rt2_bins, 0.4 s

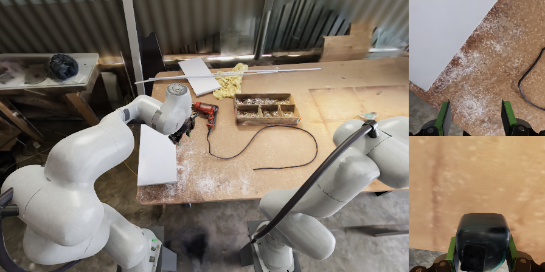R 280 -868 82, 3 2 -100, 19 -98 -2, 54. L 411 82 263, 6 6 -100, 69 -73 0, 60. Camera -133 -13 1112, 55 -1 -84, -5 -100 -3

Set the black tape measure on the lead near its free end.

0 134 165 128 128 127 126 215 128 128 128 128 128 128 81
